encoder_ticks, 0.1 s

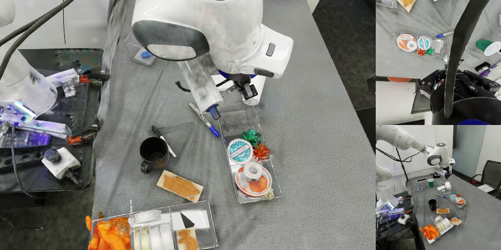R joints -77 24 63 -118 -5 142 -32, 620 -139 283, 28 24 -93, -30 94 15, 13. Camera 464 -479 752, 4 45 -89, 100 -8 1
1174,2326,2760,704,1987,3667,1680,13

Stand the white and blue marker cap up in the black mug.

873,2231,2996,553,2161,3725,1435,0
